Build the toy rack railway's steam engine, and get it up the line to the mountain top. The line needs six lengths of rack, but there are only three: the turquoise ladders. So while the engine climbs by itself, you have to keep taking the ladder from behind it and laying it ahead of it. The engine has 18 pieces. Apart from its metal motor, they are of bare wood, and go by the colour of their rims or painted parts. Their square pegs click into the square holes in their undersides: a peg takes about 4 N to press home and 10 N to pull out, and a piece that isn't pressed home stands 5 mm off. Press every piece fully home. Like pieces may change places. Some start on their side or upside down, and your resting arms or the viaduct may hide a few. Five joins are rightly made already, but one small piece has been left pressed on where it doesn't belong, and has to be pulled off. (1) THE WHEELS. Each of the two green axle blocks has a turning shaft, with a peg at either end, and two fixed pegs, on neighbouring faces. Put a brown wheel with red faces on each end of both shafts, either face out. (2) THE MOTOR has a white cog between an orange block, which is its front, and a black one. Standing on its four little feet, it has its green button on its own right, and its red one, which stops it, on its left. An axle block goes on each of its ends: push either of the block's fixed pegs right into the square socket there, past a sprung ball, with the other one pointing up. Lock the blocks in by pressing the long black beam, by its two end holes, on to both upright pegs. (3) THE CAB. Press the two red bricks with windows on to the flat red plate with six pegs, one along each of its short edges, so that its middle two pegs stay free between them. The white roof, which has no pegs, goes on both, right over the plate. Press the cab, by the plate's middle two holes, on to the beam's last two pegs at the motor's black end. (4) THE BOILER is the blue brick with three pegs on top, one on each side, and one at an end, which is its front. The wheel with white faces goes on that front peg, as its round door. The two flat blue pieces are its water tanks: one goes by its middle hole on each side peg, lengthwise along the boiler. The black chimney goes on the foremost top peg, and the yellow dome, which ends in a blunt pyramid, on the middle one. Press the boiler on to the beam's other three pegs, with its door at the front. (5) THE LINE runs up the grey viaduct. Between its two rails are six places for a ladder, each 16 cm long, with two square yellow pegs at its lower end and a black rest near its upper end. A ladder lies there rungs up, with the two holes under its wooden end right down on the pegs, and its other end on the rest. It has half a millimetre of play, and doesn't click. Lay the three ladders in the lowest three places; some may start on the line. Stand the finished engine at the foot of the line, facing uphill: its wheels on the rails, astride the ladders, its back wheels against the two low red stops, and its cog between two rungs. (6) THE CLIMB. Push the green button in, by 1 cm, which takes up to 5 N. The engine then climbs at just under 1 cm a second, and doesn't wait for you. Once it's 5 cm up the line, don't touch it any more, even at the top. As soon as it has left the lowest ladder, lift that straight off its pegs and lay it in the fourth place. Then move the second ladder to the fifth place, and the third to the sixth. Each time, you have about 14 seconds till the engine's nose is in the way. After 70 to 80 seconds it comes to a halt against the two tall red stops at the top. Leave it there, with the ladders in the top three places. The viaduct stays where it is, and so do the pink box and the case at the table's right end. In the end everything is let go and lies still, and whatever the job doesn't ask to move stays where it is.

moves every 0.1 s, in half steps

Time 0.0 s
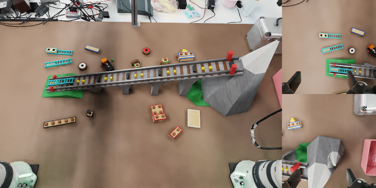C564 R643603393496600493600504497088e636551280 L378606403497600506600503499088e370552281

L500516500499506502468
L500532500496514502468
L503576499491534506469
L503616502486552510486
L505658503483570513500
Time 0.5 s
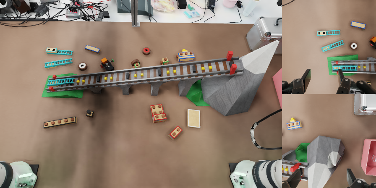C564 R643603393496600493600504497088e636551280 L379617403496600501599504484056e370553283

L505684503481582516500
L506698501480588518500
L504698500478592520500
L506696499477592519500
L506692501477592519500
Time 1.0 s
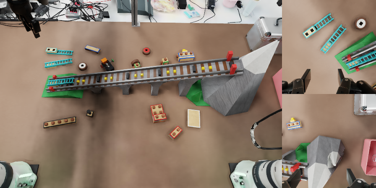C564 R643603393496600493600504497088e636551280 L379655402483598492575507434056e370558293

L505682503478590517500
L507676504479586515500
L506648506483576513500
L506624506485566509500
L503580507490548508500
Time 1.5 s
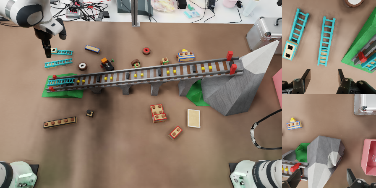C564 R643603393496600493600504497088e636551280 L381687402471595489537501407056e371567305

L500548507494534506500
L499518509498522503500
L499500509501514503500
L498492508501510503500
L498492508501508503500
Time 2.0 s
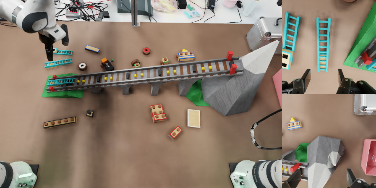C564 R643603393496600493600504497088e636551280 L381692402469595490528499404056e371570308

L499492506501508503500
L498492508501508503500
L500492507502506501500
L501492506
L501494503
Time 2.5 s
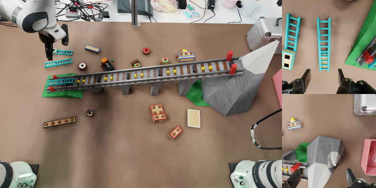C564 R643603393496600493600504497088e636551280 L381691403468594491525499403056e371570308

L500496500
hold
hold
hold
hold
Le501498498
Le501498498
Le501498498
Le501498498
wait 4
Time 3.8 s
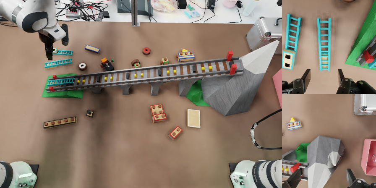C564 R643603393496600493600504497088e636551280 L381691403468594491525499403056e371570308

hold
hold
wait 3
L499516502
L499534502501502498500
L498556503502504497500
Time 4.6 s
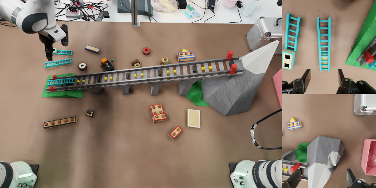C564 R643603393496600493600504497088e636551280 L380692402469595492525500403056e371570308

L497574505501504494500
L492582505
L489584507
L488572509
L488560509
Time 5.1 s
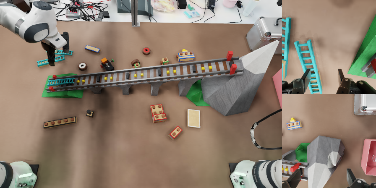C564 R643603393496600493600504497088e636551280 L379704401471595493523500403056e370573310

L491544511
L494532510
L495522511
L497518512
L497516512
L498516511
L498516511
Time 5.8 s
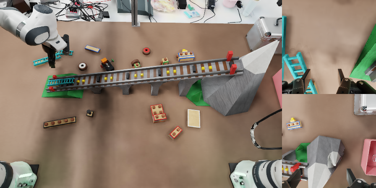C564 R643603393496600493600504497088e636551280 L378707401471595493522499403056e370575312

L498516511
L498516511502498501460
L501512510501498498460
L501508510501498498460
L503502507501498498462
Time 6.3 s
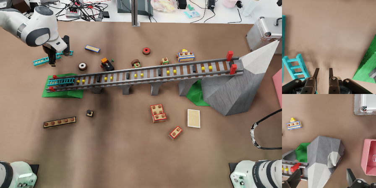C564 R643603393496600493600504497088e636551280 L377710402471595493522500403018e370576313

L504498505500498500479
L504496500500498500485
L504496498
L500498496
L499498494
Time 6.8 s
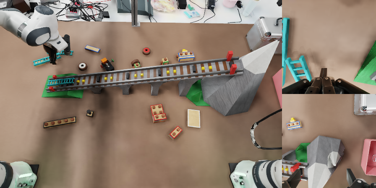C564 R643603393496600493600504497088e636551280 L378710403471596494523501403000e369576313

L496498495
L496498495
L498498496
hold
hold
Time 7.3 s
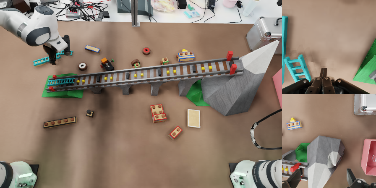C564 R643603393496600493600504497088e636551280 L378710403471595493523500403000e369576313

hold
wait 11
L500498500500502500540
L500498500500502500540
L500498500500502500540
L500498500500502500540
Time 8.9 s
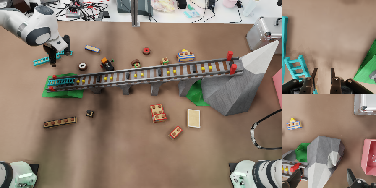C564 R643603393496600493600504497088e636551280 L378710403471595493523500403035e369576313

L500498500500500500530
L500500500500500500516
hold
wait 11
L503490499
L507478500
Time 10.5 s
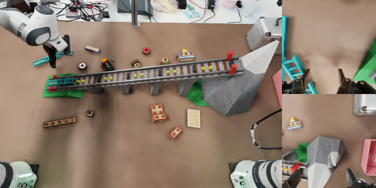C564 R643603393496600493600504497088e636551280 L378709403471595493523500403057e369576313

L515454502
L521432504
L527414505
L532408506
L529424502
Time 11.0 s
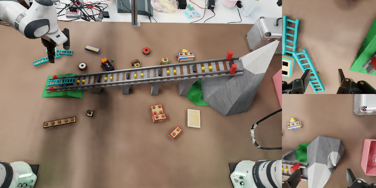C564 R643603393496600493600504497088e636551280 L380697404469595494523502403057e370572310

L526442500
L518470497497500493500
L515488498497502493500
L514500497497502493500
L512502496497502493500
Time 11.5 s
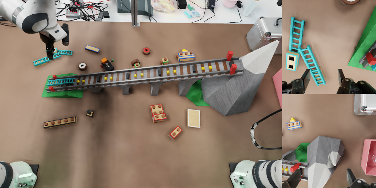C564 R643603393496600493600504497088e636551280 L382691404468595495523502403057e371570307

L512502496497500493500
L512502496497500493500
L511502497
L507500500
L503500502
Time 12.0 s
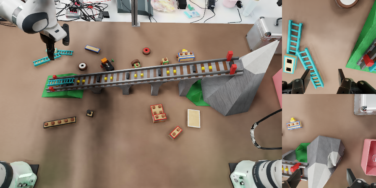C564 R643603393496600493600504497088e636551280 L383692403471595493523500403057e371570307

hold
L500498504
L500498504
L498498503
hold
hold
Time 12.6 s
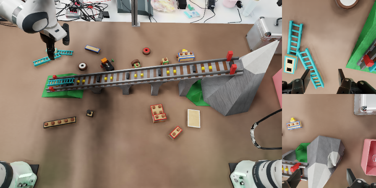C564 R643603393496600493600504497088e636551280 L383691404471595493523500403057e371570307

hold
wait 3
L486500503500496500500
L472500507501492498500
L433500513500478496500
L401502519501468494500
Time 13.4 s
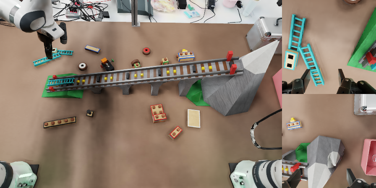C564 R643603393496600493600504497088e636551280 L378691405472596492529500404057e370570307

L388502522502464492500
L388504522502462492500
L421508517501472494500
L451512514500480496500
L482516510499488497500
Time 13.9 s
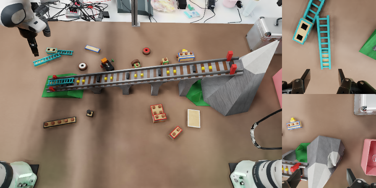C564 R643603393496600493600504497088e636551280 L360689407477597489545501411057e364570308

L500518507499492497500
L504518505498494499500
L504516505
L502516504
L502516504
L502514504
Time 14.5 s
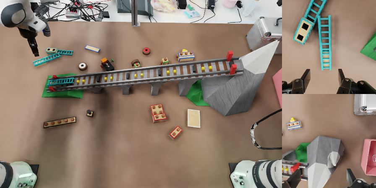C564 R643603393496600493600504497088e636551280 L360691408478597489546501411057e364571308

L502510504
L502504501
hold
L498496499
L497494498
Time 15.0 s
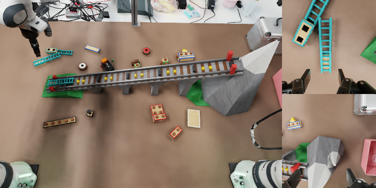C564 R643603393496600493600504497088e636551280 L361692408478597488548500412057e363572310

L495496497
L495498497
L497498498
hold
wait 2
L497498498
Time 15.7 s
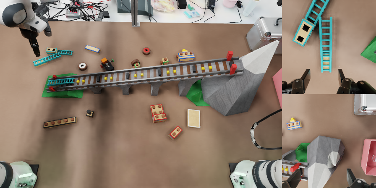C564 R643603393496600493600504497088e636551280 L360692408478597488548500412057e363572310

hold
hold
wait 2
L496514495
L494530491
L489552491
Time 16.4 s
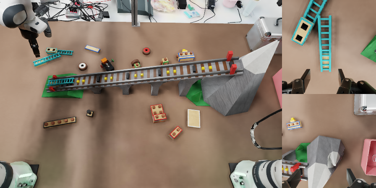C564 R643603393496600493600504497088e636551280 L360693407477597487548500412057e363573310

L485570493
L485580498
L483584501
L485572502
L487558506
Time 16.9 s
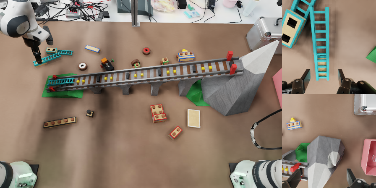C564 R643603393496600493600504497088e636551280 L357705405478596486548499412057e361576312

L490540508
L492528509
L494518510
L494514510
L495514511
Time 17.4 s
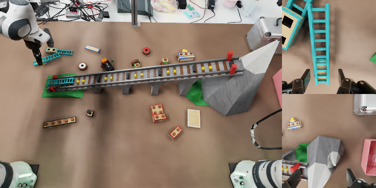C564 R643603393496600493600504497088e636551280 L357707405478597487548499412057e361577314

L495514509
L496514507
L498510503
L501506503499500502460
L502502501499500502460
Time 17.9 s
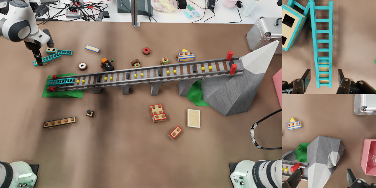C564 R643603393496600493600504497088e636551280 L356710405478597488548500412048e361578314

L502498504499500502460
L502498504499500502461
L501498503499500502469
L501498503500500500469
L499498502500500500469
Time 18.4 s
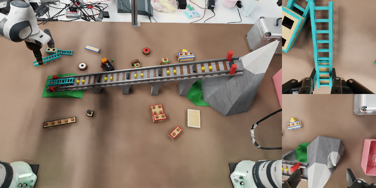C564 R643603393496600493600504497088e636551280 L356710406477597488548500412031e361578314

L497498501
L497498501
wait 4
L501490498
L501480498
L501460498
L502440497
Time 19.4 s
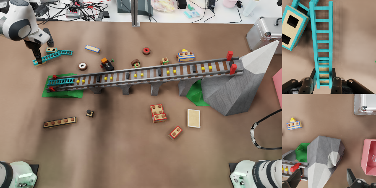C564 R643603393496600493600504497088e636551280 L356708407477597488548501412031e361578314

L514418490
L523404481499506497490
L562402456501514491490
L596408432499522486490
L635422400500530481490
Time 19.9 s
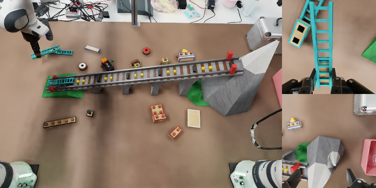C564 R643603393496600493600504497088e636551280 L363693406477597491543502410031e364570307

L654432379498534480490
L664442368501538479490
L665450367502540478490
L662458367504540479490
L658462370505540480490
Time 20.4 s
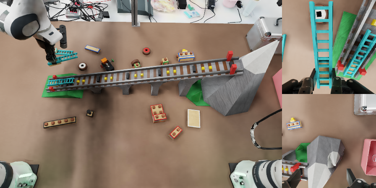C564 R643603393496600493600504497088e636551280 L396684387487599495522498403031e370558293

L652470375505538480490
L646476381504538482490
L620488398505532484490
L597498414506528487490
L561508439505520489490
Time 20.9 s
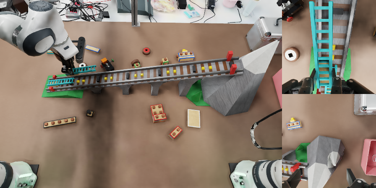C564 R643603393496600493600504497088e636551280 L422682369495600498502499400031e377552282

L532514459504514490490
L511508474502508492490
L501502484501504494490
L501498487501504494490
L500496488501502494490
L500496488501502494490
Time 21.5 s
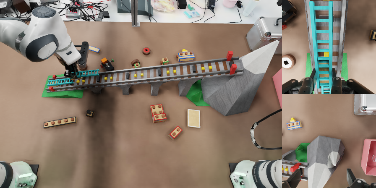C564 R643603393496600493600504497088e636551280 L425684367497600499499499400031e377552281

L500496488
L497496489
L494494491
L494494494
L497496498
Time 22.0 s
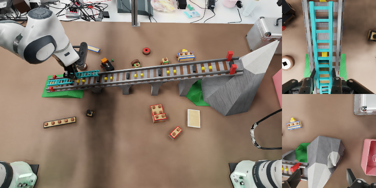C564 R643603393496600493600504497088e636551280 L425683365499600500498500400031e377551279

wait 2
L504502500
L503502502
L503502502
hold
L502502501
L503502502
L502502501
L502502501
L511514502
L520524503
